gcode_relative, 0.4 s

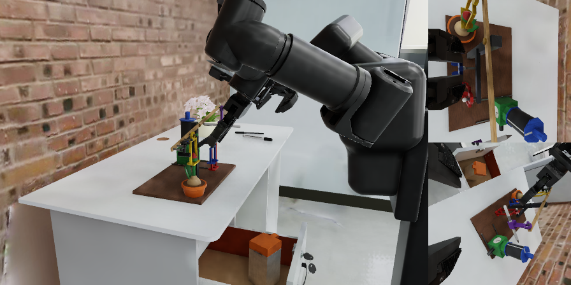R 320 -279 191, 40 69 -61, 87 -50 0, 82. L 415 -4 143, 54 0 -84, 0 -100 0, 22. Camera 55 958 423, 34 -90 -27, -94 -35 0

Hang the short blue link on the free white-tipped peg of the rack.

T1 G91 G1 X0.0 Y0.0 Z0.0 A0.0 B0.0 C0.0 S82.1
T2 G91 G1 X6.4 Y0.4 Z0.2 A0.0 B0.0 C0.0 S0.0
